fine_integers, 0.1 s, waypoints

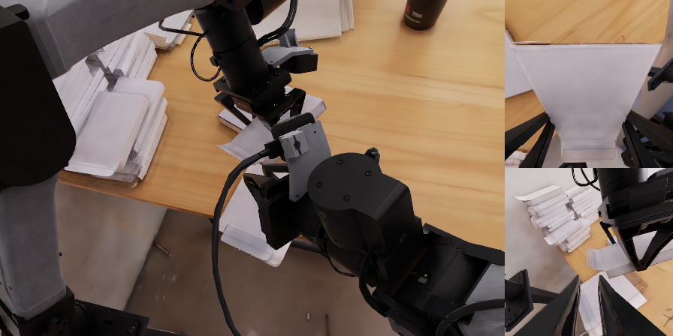R 229 66 149, 50 76 -41, 72 -63 -28, 27. L 326 75 114, -26 -34 -90, -50 -75 43, 87. Camera 40 -10 558, 43 19 -88, 23 -97 -10
22932,6636,14887,-20804,-7267,-11304,2705,32646,7500,11449,25978,-8000,-2117,8653

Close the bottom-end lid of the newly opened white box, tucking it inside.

22933,6560,14806,-20651,350,-7105,2572,32648,7487,11421,25935,-7969,-2190,8334
